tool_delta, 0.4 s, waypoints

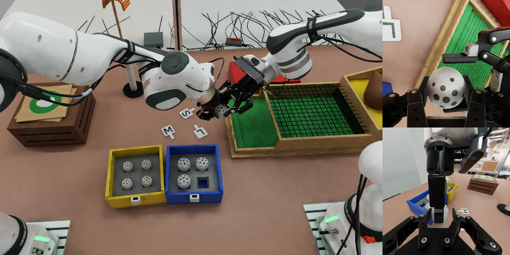R 105 677 593, -77 41 -50, -54 0 84, 62. L 108 682 588, 44 85 28, 71 -52 47, 49. Camera 869, 0 80 60, 100 0 0

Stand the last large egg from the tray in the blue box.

R496500475500498501501 L498496477501500500499
